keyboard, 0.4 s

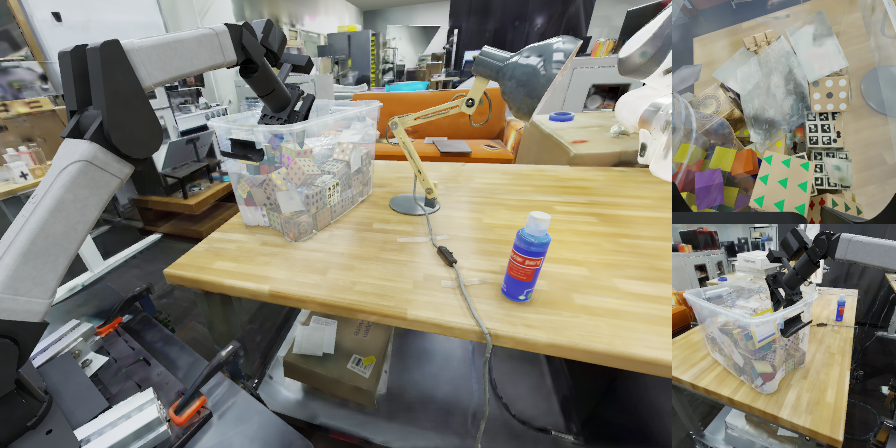R -122 158 718, 29 70 66, 84 15 -53, 61. Camera 391, -3 48 88, 100 6 0

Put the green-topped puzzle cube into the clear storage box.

> a18 r59 s28 i3 q4 l4 z13
